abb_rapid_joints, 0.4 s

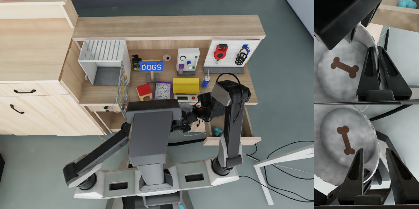R joints 9 118 -23 -34 7 32, 283 -264 58, 34 19 -92, -35 -88 -31, 27. L joints -65 161 -98 -30 5 23, 253 -234 53, 36 -74 -57, -93 -26 -25, 5. Camera -109 -16 997, 46 -3 -89, -10 -100 -2
T_ROB_R: MoveAbsJ [8.9,118.0,-23.0,-34.1,6.7,32.5], vmax, fine, tool0;
T_ROB_R: g_MoveTo 27.4;
T_ROB_L: MoveAbsJ [-65.1,161.0,-98.1,-30.2,4.7,23.0], vmax, fine, tool0;
T_ROB_L: g_MoveTo 4.8;

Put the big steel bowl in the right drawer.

T_ROB_R: MoveAbsJ [9.3,121.6,-23.4,-36.8,6.1,32.9], vmax, fine, tool0;
T_ROB_R: g_MoveTo 22.7;
T_ROB_L: MoveAbsJ [-65.1,161.0,-98.2,-30.2,4.7,23.0], vmax, fine, tool0;
T_ROB_L: g_MoveTo 0.0;
